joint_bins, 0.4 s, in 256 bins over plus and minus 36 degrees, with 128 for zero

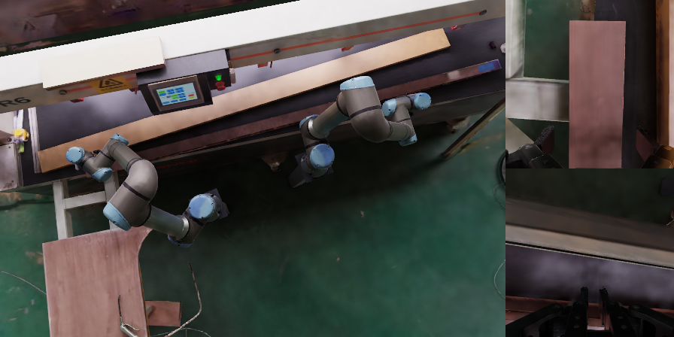R joints -9 -76 122 -134 -72 -97, 143 -804 19, 31 -1 -95, 3 100 0, 14. L joints 122 -66 107 -131 -90 -230, 408 722 8, 0 -1 -100, 99 -13 0, 88. Camera -140 110 1701, 14 -6 -99, -38 -92 0

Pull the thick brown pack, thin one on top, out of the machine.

130 133 129 121 128 130 42 128 132 130 122 128 128 243
